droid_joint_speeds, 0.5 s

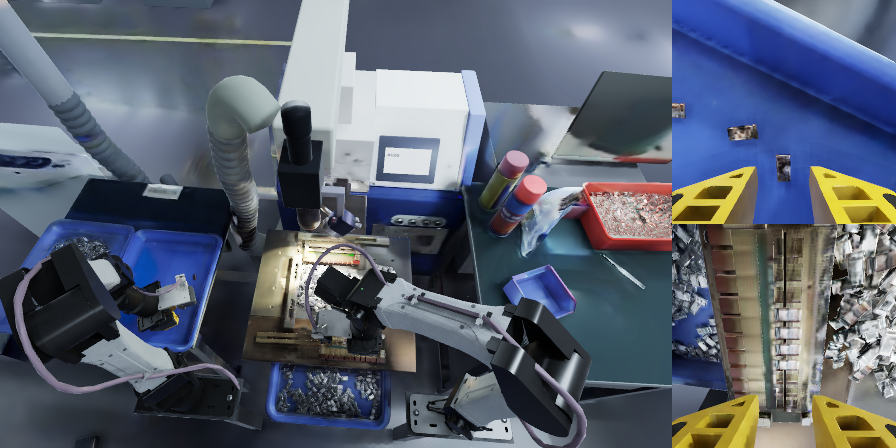R joints 57 87 53 -57 1 -33, 130 -76 103, 0 -1 -100, 100 1 0, 27. L joints 42 97 36 -33 15 107, 184 393 10, 13 -22 -97, -90 -44 -2, 26. Camera -85 -30 872, 55 3 -84, 7 -100 1

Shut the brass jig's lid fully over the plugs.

[0.00, 0.00, 0.00, 0.00, 0.00, 0.00, 0.71, 0.01, 0.01, 0.01, -0.01, 0.00, 0.01, 0.71]
